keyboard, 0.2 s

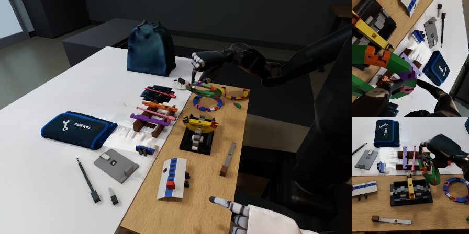R 66 366 636, -60 74 -30, -65 -67 -36, 18, tips 9 93 176, 9 132 187, -6 89 119, -24 94 123, -44 99 121. L 102 422 221, -61 49 62, -71 -69 -15, 64, tips -14 88 177, -13 171 180, 3 103 116, 23 104 115, 41 111 118. Camera 570, 0 63 77, 100 0 0

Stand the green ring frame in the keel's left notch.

R> a3 r7 s22 k7 q2 j4 x18 L> z3
